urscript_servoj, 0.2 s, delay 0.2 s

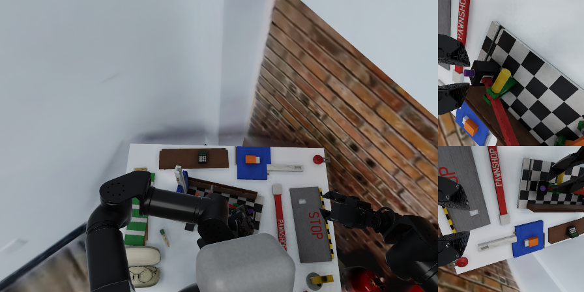R joints -94 -109 107 -143 -22 28 38, 346 -312 207, 42 35 -84, 91 -21 37, 33. L joints -74 22 -99 -117 -74 -46 -67, 332 -72 102, 45 -27 -85, 83 48 29, 24. Camera 75 47 1248, 41 -1 -91, 1 -100 2
servoj([-1.6441, -1.9012, 1.8703, -2.4953, -0.3781, 0.4805, 0.6681]) # right
rq_move(164) # right
servoj([-1.2859, 0.3895, -1.7267, -2.0474, -1.2868, -0.8052, -1.1653]) # left
rq_move(190) # left

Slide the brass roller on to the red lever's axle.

servoj([-1.6293, -1.8220, 2.0013, -2.5566, -0.5184, 0.5587, 0.4210]) # right
rq_move(165) # right
servoj([-1.3153, 0.5771, -1.6882, -2.2210, -1.2753, -0.8061, -1.1285]) # left
rq_move(187) # left
